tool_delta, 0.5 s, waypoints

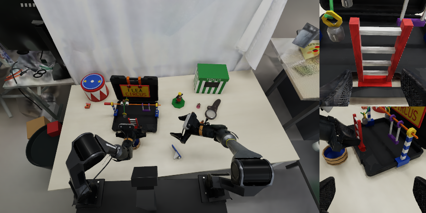R 90 777 381, -77 50 39, 45 0 89, 94. L -152 881 426, 4 52 86, 100 -5 -2, 60. Camera 950, 0 84 54, 100 0 0

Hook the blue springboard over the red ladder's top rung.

R500500500500500500501 L500500478500500501501
